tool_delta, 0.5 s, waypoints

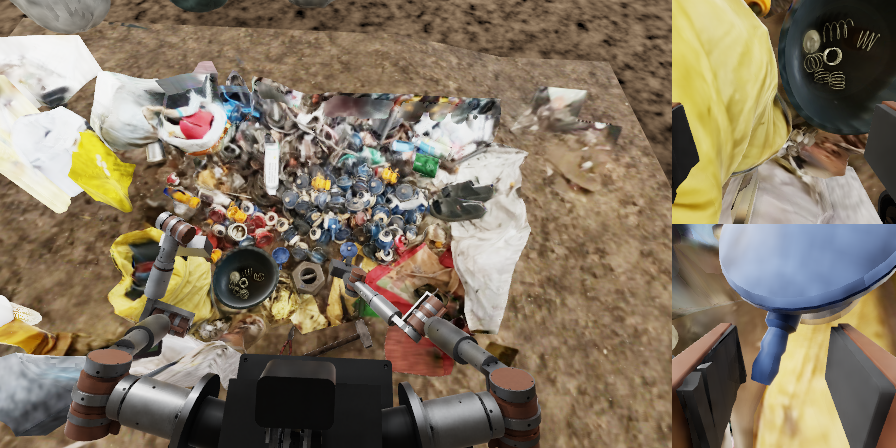R 68 1469 591, -7 70 71, 94 29 -19, 36. L -476 1178 488, -1 100 3, 100 1 -4, 72. Camera 1522, 2 88 47, 100 -2 0

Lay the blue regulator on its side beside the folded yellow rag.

R498502493501500500464 L500500500500500500500
